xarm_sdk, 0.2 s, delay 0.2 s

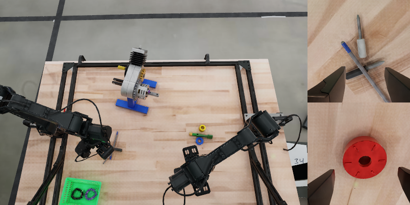R -183 -168 61, 7 -11 -99, 97 23 4, 64. L -86 231 71, -22 -23 -95, 64 70 -32, 39. Camera -276 -16 1053, 38 2 -92, 0 -100 -3
right.set_servo_cartesian([-183.3, -167.6, 60.6, 177.6, 6.9, 103.2])
right.set_gripper_position(676)
left.set_servo_cartesian([-86.3, 230.6, 71.1, -161.3, -0.6, 137.6])
left.set_gripper_position(409)

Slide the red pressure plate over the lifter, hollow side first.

right.set_servo_cartesian([-179.6, -170.2, 37.2, 179.7, 8.0, 105.7])
right.set_gripper_position(678)
left.set_servo_cartesian([-86.0, 230.5, 71.2, -161.3, -0.6, 137.5])
left.set_gripper_position(408)
